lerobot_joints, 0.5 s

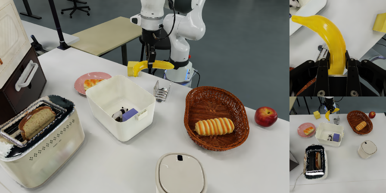R joints -7 -33 11 -148 4 116 48, 371 27 167, 1 -3 -100, -73 -68 1, 32. Camera 1011 460 626, -62 -44 -65, -58 81 0
{"j1.pos": -6.8, "j2.pos": -33.4, "j3.pos": 10.9, "j4.pos": -147.7, "j5.pos": 4.0, "j6.pos": 115.7, "j7.pos": 47.6, "grip.pos": 36}

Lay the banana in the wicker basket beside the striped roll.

{"j1.pos": -2.7, "j2.pos": -32.2, "j3.pos": 19.0, "j4.pos": -143.7, "j5.pos": 10.3, "j6.pos": 113.0, "j7.pos": 59.3, "grip.pos": 0}
